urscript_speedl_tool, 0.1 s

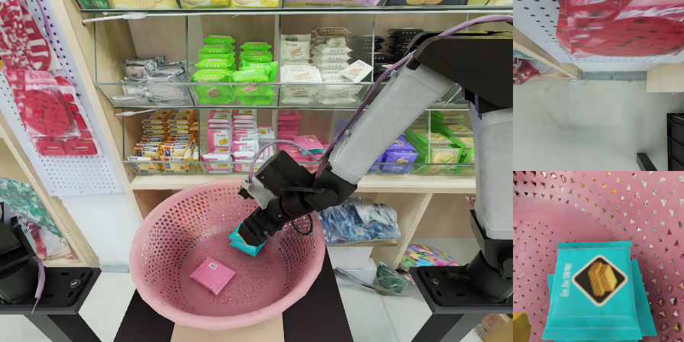R -4 438 427, -53 75 39, 58 -1 81, 78. L -577 108 518, -1 88 48, 100 1 1, 94. Camera 415, 0 56 83, 100 1 0

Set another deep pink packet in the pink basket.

speedl(in_tool([0.082, 0.164, -0.182, -0.62, 0.77, 0.35]), a=5) # right
rq_move(44) # right
speedl(in_tool([0.000, 0.000, 0.000, 0.00, 0.00, 0.00]), a=5) # left
rq_move(0) # left
